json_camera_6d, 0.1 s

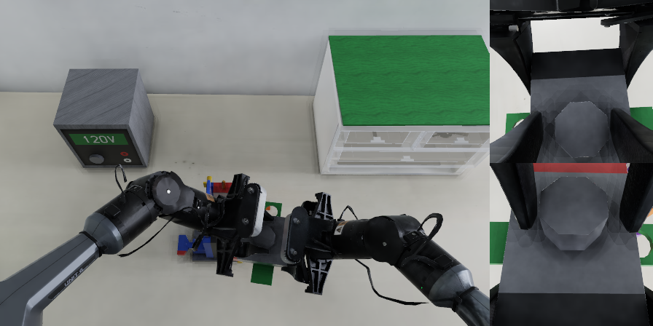R 85 145 705, -51 21 83, 17 -92 34, 84. L 31 121 676, 70 35 62, -17 93 -33, 50. Camera 865, 0 -51 -86
{"right": {"position": [0.085, 0.145, 0.705], "rotation": [-0.842, -0.314, -0.439, 0.167, -0.925, 0.342], "gripper": 0.084}, "left": {"position": [0.031, 0.121, 0.676], "rotation": [0.690, -0.131, -0.712, -0.168, 0.927, -0.334], "gripper": 0.050}}

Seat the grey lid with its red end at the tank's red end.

{"right": {"position": [0.083, 0.142, 0.703], "rotation": [-0.837, -0.321, -0.443, 0.177, -0.925, 0.337], "gripper": 0.043}, "left": {"position": [0.029, 0.121, 0.677], "rotation": [0.695, -0.127, -0.708, -0.174, 0.925, -0.337], "gripper": 0.051}}
